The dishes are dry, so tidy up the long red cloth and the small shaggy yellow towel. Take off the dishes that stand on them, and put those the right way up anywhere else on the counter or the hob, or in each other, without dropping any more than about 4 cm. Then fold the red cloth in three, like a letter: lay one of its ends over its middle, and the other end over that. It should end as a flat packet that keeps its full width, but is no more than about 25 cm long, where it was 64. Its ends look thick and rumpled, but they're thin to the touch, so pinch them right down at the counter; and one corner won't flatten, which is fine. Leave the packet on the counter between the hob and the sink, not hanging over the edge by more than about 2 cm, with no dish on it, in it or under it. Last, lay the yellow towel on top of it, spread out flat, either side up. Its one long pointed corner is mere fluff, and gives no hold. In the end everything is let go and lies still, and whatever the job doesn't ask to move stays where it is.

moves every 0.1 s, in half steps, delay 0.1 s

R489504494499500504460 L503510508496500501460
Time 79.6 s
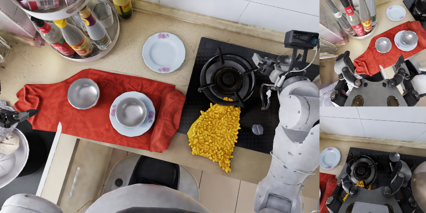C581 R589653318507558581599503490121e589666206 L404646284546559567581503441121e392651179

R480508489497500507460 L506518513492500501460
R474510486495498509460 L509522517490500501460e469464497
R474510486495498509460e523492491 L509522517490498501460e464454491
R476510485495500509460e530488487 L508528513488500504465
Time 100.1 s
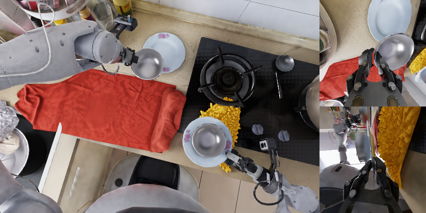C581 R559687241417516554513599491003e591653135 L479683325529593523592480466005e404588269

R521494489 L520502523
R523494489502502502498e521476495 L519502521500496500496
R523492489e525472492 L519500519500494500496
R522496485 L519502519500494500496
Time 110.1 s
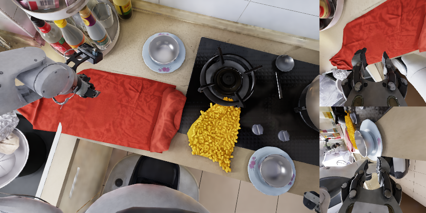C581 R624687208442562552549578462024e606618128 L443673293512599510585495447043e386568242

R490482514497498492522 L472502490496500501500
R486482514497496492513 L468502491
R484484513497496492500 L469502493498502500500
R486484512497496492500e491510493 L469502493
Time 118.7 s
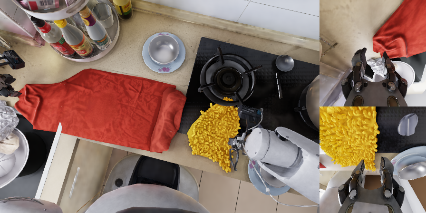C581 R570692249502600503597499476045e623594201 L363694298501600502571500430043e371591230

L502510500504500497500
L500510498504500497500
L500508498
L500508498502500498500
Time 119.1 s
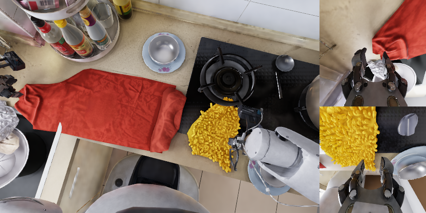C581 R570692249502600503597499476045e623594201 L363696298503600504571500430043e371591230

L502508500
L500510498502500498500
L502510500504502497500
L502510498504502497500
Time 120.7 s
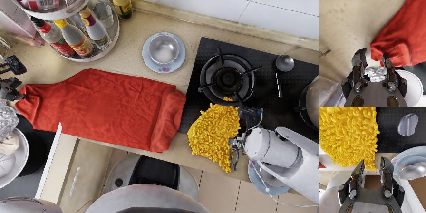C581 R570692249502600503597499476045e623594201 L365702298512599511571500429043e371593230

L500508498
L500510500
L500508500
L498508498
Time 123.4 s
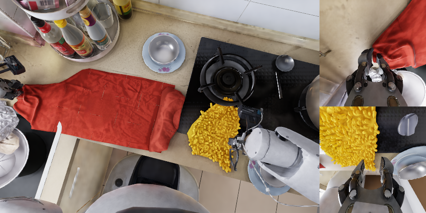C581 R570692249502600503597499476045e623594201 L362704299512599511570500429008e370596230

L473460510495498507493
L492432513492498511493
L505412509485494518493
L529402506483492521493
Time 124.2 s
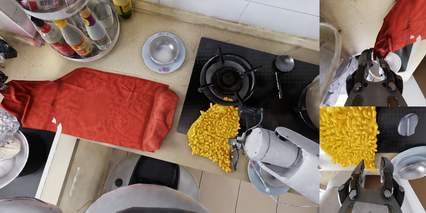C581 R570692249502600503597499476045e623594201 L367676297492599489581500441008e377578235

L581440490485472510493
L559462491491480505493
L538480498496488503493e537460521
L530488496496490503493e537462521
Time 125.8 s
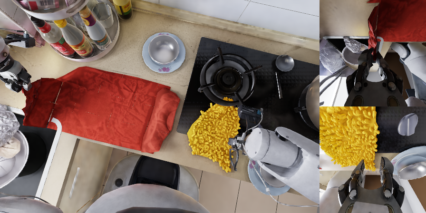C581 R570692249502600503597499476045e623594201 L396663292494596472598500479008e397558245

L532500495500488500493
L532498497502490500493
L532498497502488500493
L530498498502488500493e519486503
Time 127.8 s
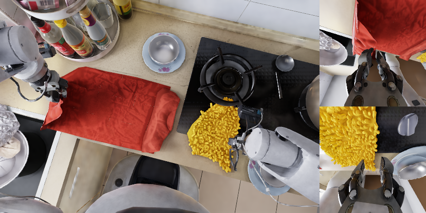C581 R570692249502600503597499476045e623594201 L422670288503598480598501519008e400556245

L525516494504492499493e488510502
L525518494504492499493e486512500
L527518494506494499493
L527518494506494501493
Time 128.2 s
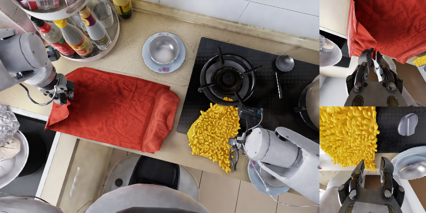C581 R570692249502600503597499476045e623594201 L426674287503599484597501525008e399557246

L525516494504492501493
L523518494504494501493
L521522495506496501493
L521524495506496501493
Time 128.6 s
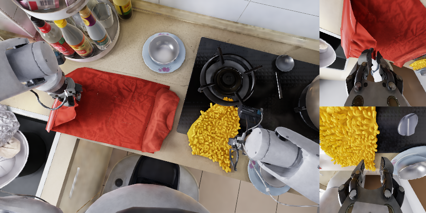C581 R570692249502600503597499476045e623594201 L430678286503599489595501530008e398559247

L519522495504494501493
L519522495504494501493
L519524495506496501493
L519522493506496501493
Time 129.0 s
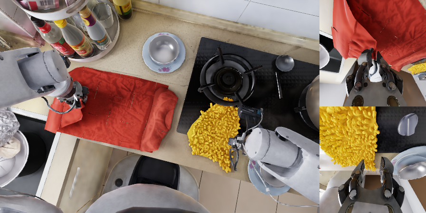C581 R570692249502600503597499476045e623594201 L434683286502600493594501535008e397562249

L517522493504496501493
L514520496504498501493e515504516
L512520496504498501493e517500516
L507518495505498503493
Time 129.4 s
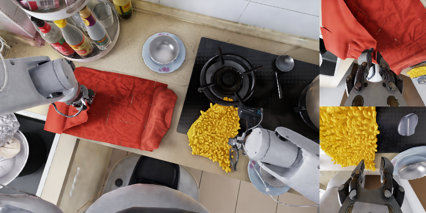C581 R570692249502600503597499476045e623594201 L436688285501600497593500537008e398564252

L509516495
L510512497502500502493
L508512499
L508510499502500502493
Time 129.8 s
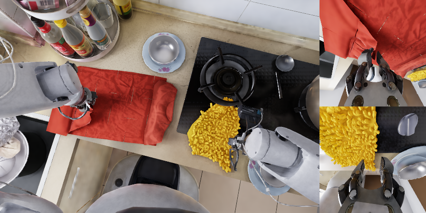C581 R570692249502600503597499476045e623594201 L437691285500600500592500539008e399566254

L508508499
L508508499502500502493
L506508499e513496508
L506506497502500500493e513496506
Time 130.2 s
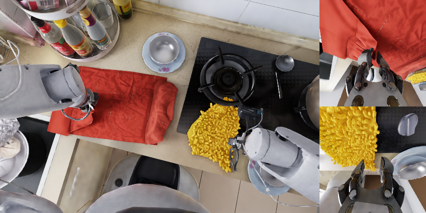C581 R570692249502600503597499476045e623594201 L438693285499600502592501539008e400567256

L502506498
L502508498502500502493
L504508499
L506506497
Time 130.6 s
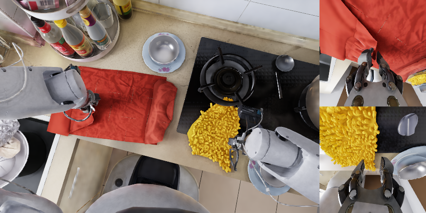C581 R570692249502600503597499476045e623594201 L438695285498600503592501540008e401567257

L506506499502500500493
L506506501
L506506499502500500493
L506506499
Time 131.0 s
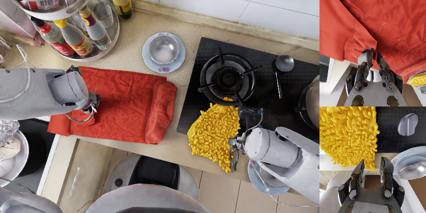C581 R570692249502600503597499476045e623594201 L439697285498600504592501540008e402568258

L506506499502500502493
L506504499
L504500499
hold
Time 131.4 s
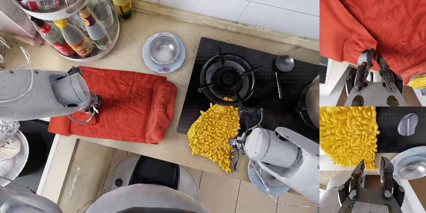C581 R570692249502600503597499476045e623594201 L439698285497600505592501540008e402569259

hold
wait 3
L502500500500506500529
L502500500498512498529
L502500500498514498522
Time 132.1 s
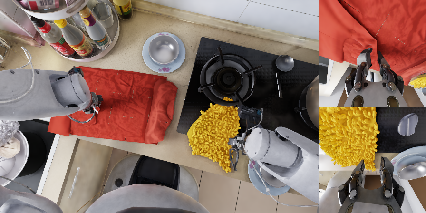C581 R570692249502600503597499476045e623594201 L440698284497600505593501537022e402569259

L496500503500514500505
L500474502500514500500
L504448499498514500500
L522442501500514500500
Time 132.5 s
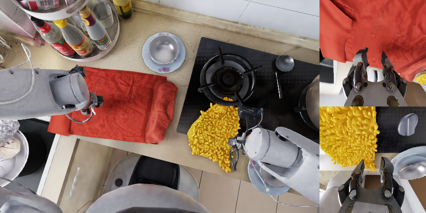C581 R570692249502600503597499476045e623594201 L440695284499600503596500528036e403566258

L536450501502514500500
L538468500500512500508
L533484501500506500508
L528494500500504500505
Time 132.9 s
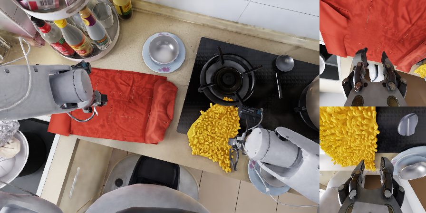C581 R570692249502600503597499476045e623594201 L447686284499600503598500520040e406560255

L526496498500506500500
L526496498
L528494498500504500500
L526496500500506500500
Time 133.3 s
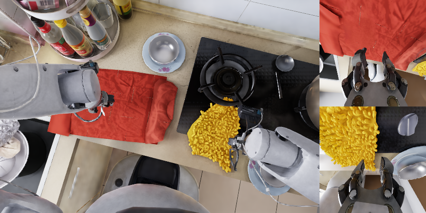C581 R570692249502600503597499476045e623594201 L452685283499600503598500518043e409560257

L526496500
L526496498500504502500
L528496500e532492509
L528498500500504500500e534492509
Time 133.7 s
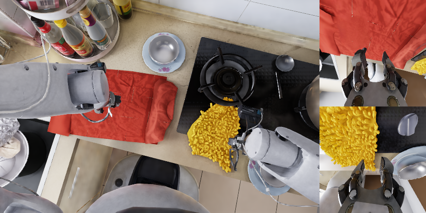C581 R570692249502600503597499476045e623594201 L458684282499600503599501515043e413559258

L528498500500506500500
L528498500
L530496500500504500500
L522498501
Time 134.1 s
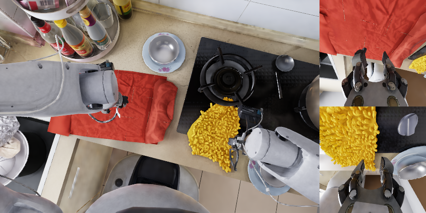C581 R570692249502600503597499476045e623594201 L464683282499600503599500513043e418558260

L522498501500504500500
L524500500500506500500
L530498500e535494505
L530498498498504500500e537492505
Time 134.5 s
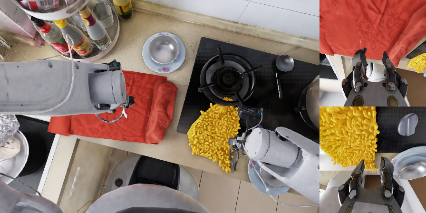C581 R570692249502600503597499476045e623594201 L469683282499600503599500510043e422558261

L528498500
L528498500500504500500
L528500498500506500500
L522500501
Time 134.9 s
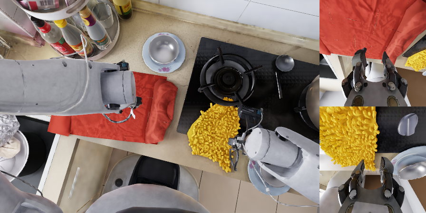C581 R570692249502600503597499476045e623594201 L475682282500600502600500508043e428557262

L522502501
L526502500500504500500
L531504501500506500500e537498503
L528504500e537498503
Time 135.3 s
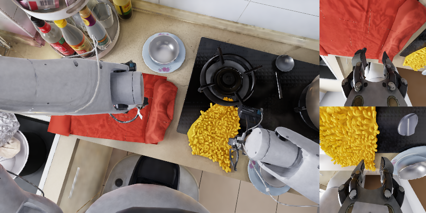C581 R570692249502600503597499476045e623594201 L480682281500600502600500505043e432558263

L526504500500504502500
L529504502500506500500
L531504501
L522502501
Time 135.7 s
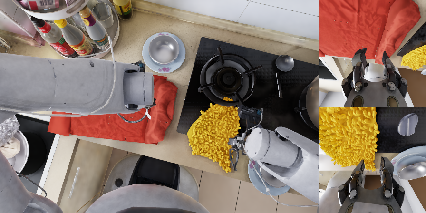C581 R570692249502600503597499476045e623594201 L486683282500600502600500503043e438558264

L522504499500504500500
L526506500
L530506500498506500500e535504501
L529504502e534504499
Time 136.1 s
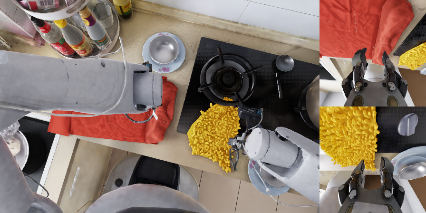C581 R570692249502600503597499476045e623594201 L491683281500600502600500501043e442559264

L527506504500504502500
L529506502500504500500
L530506500500506500500
L522504499
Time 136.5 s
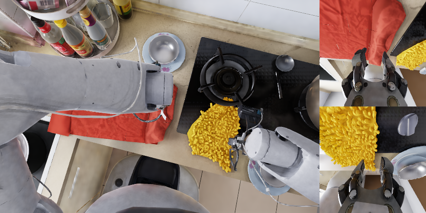C581 R570692249502600503597499476045e623594201 L497684282500600502600500498043e448561265

L522508499
L522510499498504500500
L524512500500506500500
L522512501
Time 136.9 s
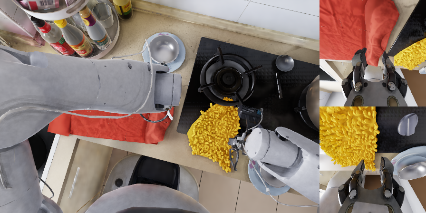C581 R570692249502600503597499476045e623594201 L502686281500600501600500495043e452562265

L520510499500504500500e526506496
L516508500e524504496
L512508502500504500500
L512506502
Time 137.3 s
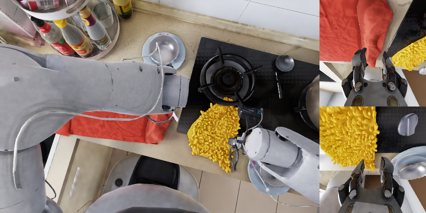C581 R570692249502600503597499476045e623594201 L506687281500600501600500493043e456564265

L510510499500504500500
L508510499
L506510499498504500500
L508510499
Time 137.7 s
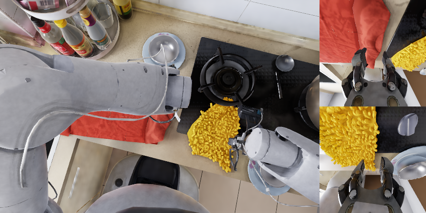C581 R570692249502600503597499476045e623594201 L507689281500600501600500491043e458565265

L506510499
L506508499500502500500
L506508501
L506508501500504500500
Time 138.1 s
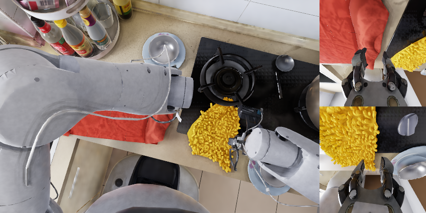C581 R570692249502600503597499476045e623594201 L508690281500600500600500490043e459567266

L506508499
L506508499
L506508499500502500500
L506508501
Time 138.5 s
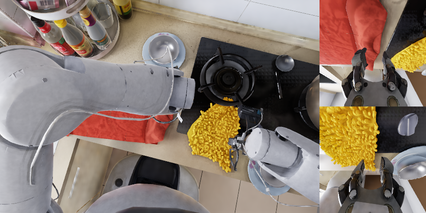C581 R570692249502600503597499476045e623594201 L509692281499600500599501489043e460568266

L506508499500504498500
L506508499
L504506499
hold
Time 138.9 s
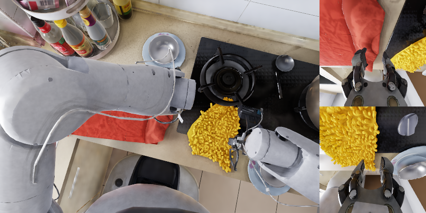C581 R570692249502600503597499476045e623594201 L511693280500600500599500488043e461569266

hold
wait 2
L500504502
L502506502
L500508500
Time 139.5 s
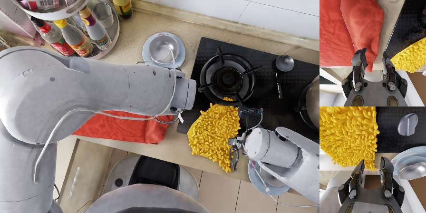C581 R570692249502600503597499476045e623594201 L511694280500600500599500487043e461569267

L500510500
L500510502
L500508502
L500508502
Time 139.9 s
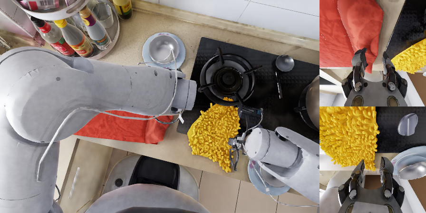C581 R570692249502600503597499476045e623594201 L511695280500600500599499487043e462571267

L500508502
L500508502
L498508502
L498508502
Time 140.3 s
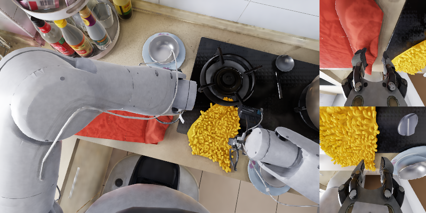C581 R570692249502600503597499476045e623594201 L512697280501600500599499487043e463572267

L500510502502502502500
L500510502
L500510500
L500508502
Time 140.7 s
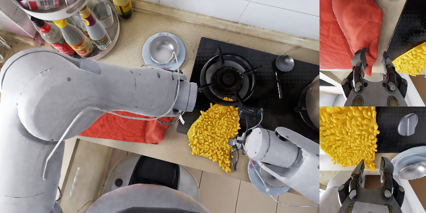C581 R570692249502600503597499476045e623594201 L512698280500600501599500486043e464573268

L500506502
L498508502
L498508502
L500510502
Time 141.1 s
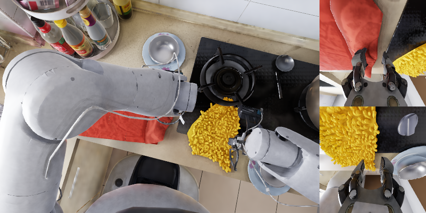C581 R570692249502600503597499476045e623594201 L512700280500600501599500486043e464574268

L500510502
L500510502
L500508502e495512509
L500508502e495514509
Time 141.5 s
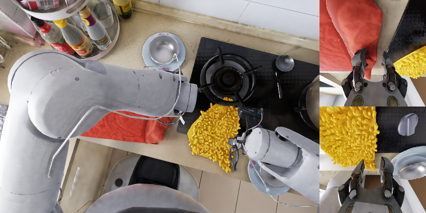C581 R570692249502600503597499476045e623594201 L513702280500600501599500486043e465576268

L500506500
L500506502
L501508504
L498506502
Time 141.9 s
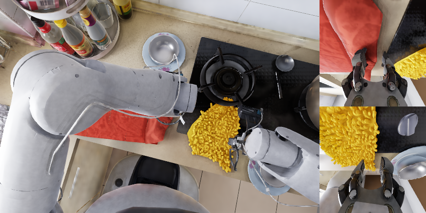C581 R570692249502600503597499476045e623594201 L513703280500600501599500486043e464577269

L496508501
L498508502
L498508500
L498508500
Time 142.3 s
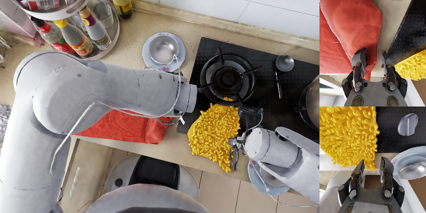C581 R570692249502600503597499476045e623594201 L513704280500600501599500486043e465578270

L496510501
L500500500
hold
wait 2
L498500500500500500460
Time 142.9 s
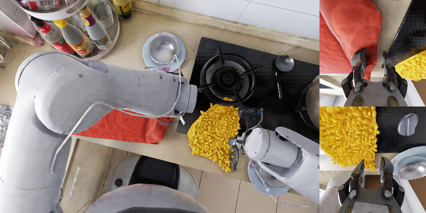C581 R570692249502600503597499476045e623594201 L513704281500600501599500486044e465579270

L498500500500500500460
L500500500500500500470
L498500500500500500489
L498500500500500500493
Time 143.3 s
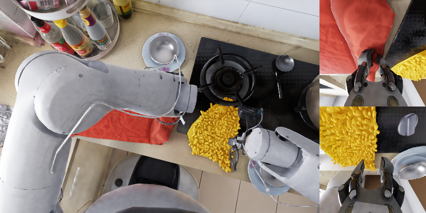C581 R570692249502600503597499476045e623594201 L513704281500600501599500486008e465578270

L498500500500500500493
L498500500500500500493
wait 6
L501480494
L500462488500502500493
L506444485500504500493
